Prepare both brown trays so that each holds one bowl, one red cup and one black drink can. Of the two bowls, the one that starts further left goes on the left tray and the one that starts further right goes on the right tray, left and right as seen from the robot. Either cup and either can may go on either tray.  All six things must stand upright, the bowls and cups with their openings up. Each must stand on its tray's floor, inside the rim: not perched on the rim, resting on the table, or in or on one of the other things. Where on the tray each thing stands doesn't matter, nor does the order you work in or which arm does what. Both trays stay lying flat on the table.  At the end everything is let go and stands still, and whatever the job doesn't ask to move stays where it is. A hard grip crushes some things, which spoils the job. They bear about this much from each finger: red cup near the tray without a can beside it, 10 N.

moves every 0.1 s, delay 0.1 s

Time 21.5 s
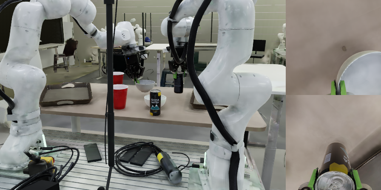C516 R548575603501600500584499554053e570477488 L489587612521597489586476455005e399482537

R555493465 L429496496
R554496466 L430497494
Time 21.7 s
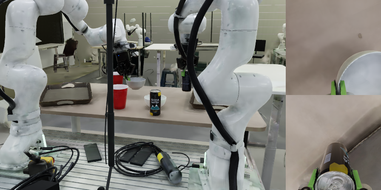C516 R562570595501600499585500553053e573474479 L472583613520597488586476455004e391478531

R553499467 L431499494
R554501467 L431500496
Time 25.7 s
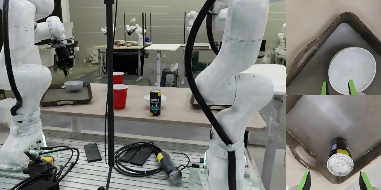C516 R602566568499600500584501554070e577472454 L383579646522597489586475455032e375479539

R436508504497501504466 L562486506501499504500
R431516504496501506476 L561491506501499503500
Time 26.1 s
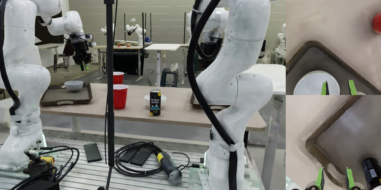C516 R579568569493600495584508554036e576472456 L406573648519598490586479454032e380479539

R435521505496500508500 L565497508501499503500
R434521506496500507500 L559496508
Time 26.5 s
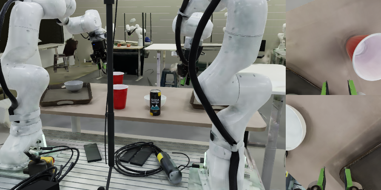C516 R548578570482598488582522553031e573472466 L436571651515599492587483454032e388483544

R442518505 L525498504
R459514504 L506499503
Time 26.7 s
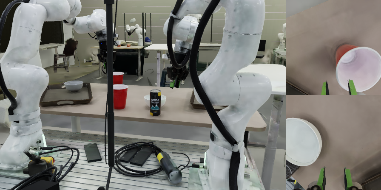C516 R535581571480597487582524552031e572472471 L444571652514599493587484453032e391485546

R474509503 L501499502
R492503501
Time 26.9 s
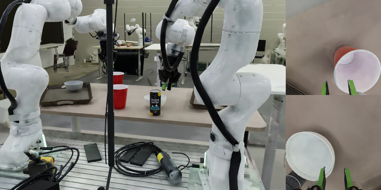C516 R527584572480597487582524552031e570473474 L445570652514599493587484454032e392485547

R498501500
hold
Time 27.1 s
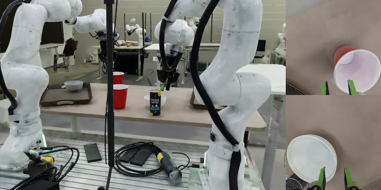C516 R526584572480597487582524552031e570473474 L445570652514599492587484454032e392485547

hold
hold
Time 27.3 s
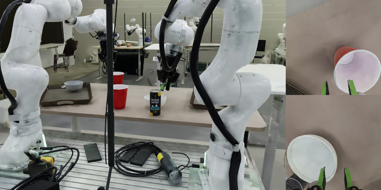C516 R526584572480597487582524552031e570473474 L445570652514599492587484454032e392485547

hold
hold
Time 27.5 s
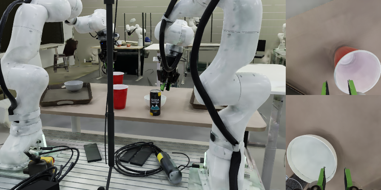C516 R526584572480597487582524552031e570473474 L445570652514599492587484454032e392485547

hold
hold
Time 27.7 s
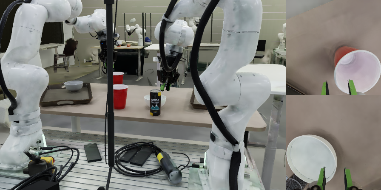C516 R526584572480597487582524552031e570473474 L445570652514599492587484454032e392485547

R498506499 L500506500
R497512497 L500513500
R495523496 L501524500
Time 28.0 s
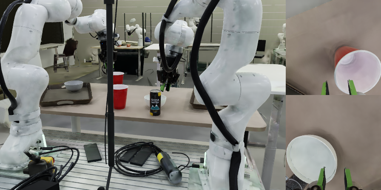C516 R526585572480597487582524552031e570473475 L445571652514599492587484454032e392486547

R494529495 L503530500
R495523497 L503523500
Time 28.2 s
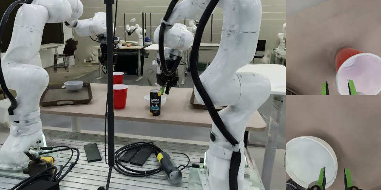C516 R525590571480597487582524552031e569473476 L445577652513599492587484454032e392486548

R497513499 L502512500
R499503500500500501468 L500503500501500499471
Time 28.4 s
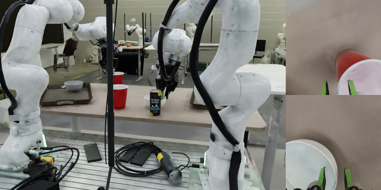C516 R524595570480597487582524552031e568474478 L446581652513599492587485454032e393487549

R499503500500500501468 L500502499500500499471
R500503500500500500472 L500503499500500499474
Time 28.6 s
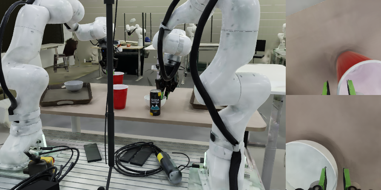C516 R524595570479597487582524551023e568474478 L446582652514599492587484454024e393487549

R500502501500499500482 L500501500500500500485
R500492501500499500492 L500493500500500500495
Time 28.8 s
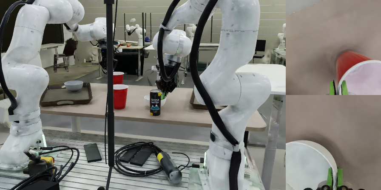C516 R524596570479597487582525552006e568474478 L446582652514599492587484454006e393487549

R500484501500500500495 L500486500
R512472505499500500495 L491474493
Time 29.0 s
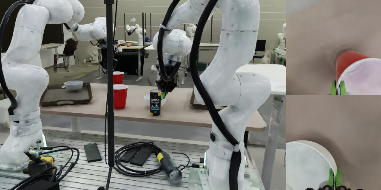C516 R523594570479597487582525552004e569474478 L446581652514599492587484454004e393487549

R525467510499500499495 L482469486
R546474522 L464474473
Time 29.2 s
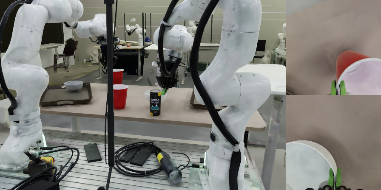C516 R526588571479597487582525551004e569473475 L444575651514599492588484454004e391485547

R555484527 L454483464
R562495530 L447494458
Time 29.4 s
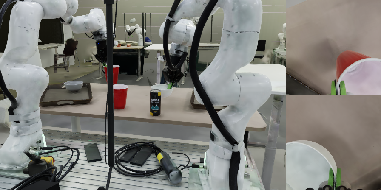C516 R536583576479597488582524551004e571473475 L436570645513599492588484455004e387481540

R561498531 L448497459
R559499531 L449502459
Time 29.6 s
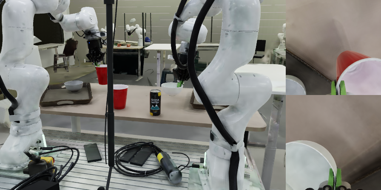C516 R549583582479597488582524551004e573474479 L425568637514599492588484455004e381476531

R560500531 L449504460
R561501531 L449505460
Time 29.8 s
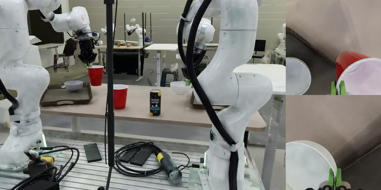C516 R562583589479597488582524551004e575475485 L415568629513599492588484455004e376473522

R561501531 L449506460
R560502531 L453510463
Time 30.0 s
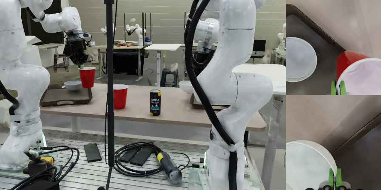C516 R574583595479597488582524551004e577478491 L404569621514599492588484455004e372472513

R560504531 L457514466
R557508529 L474516478
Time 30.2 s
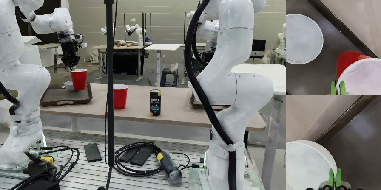C516 R587584601479597488582524551004e580481497 L394571613514599492588484455004e368471505

R553511527 L487516488
R534513518 L498509498
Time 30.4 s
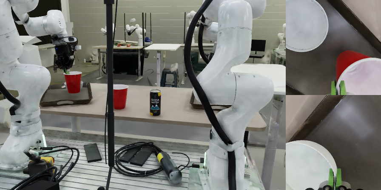C516 R599586607479597487582524551004e583485504 L389574609514599492588484455004e367472501

R517513511 L499504500
R503507503
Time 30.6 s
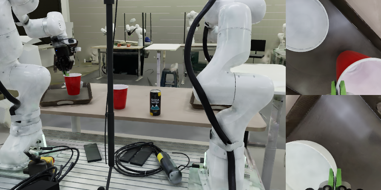C516 R605589610479597487582524551004e585489509 L389576609514599492588484455004e367472501

R501501502
hold
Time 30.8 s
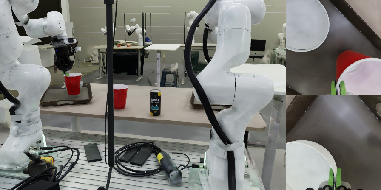C516 R606590611479597487582524551004e586490510 L389576609514599492588484455004e367472501

hold
hold
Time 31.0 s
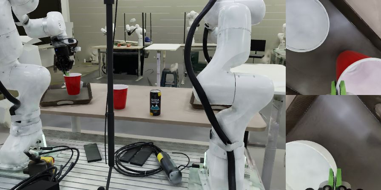C516 R606590611479597487582524551004e586490510 L389576609514599492588484454004e367472501

hold
hold
hold
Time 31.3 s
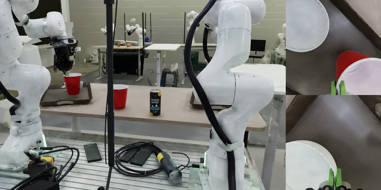C516 R606590611479597487582524551004e586490510 L389576609514599492588484454004e366472501

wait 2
R500506500 L501506500
R500512500 L501513500
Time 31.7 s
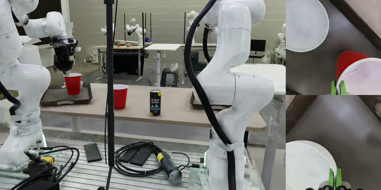C516 R606590611480597487582524551004e586490510 L389576609514599492587484454004e366472501

R500514500 L500515500
R500512500 L500512501
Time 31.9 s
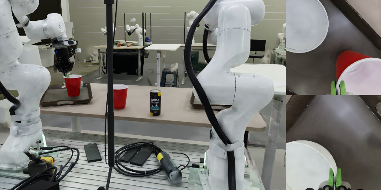C516 R606593611480597486582525551004e586491511 L389579608514599492587484454004e367472502

R499506500 L500506501
R499504501 L500505501
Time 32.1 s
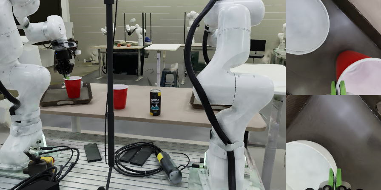C516 R606595611480597486582525551004e586491512 L389581608514599492587484454004e367472503

R500501501501500500527 L500502501500500500526
R500499501501500500527 L500499501500500500526
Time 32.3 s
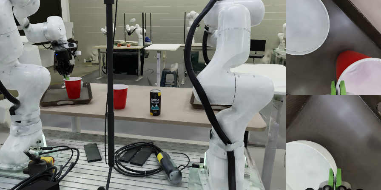C516 R606595611480597486582525552005e586491512 L389581608514599492587484454005e367472503

R502492501500500500526 L500494501500500500524
R503485501500500500516 L499489501500500500514
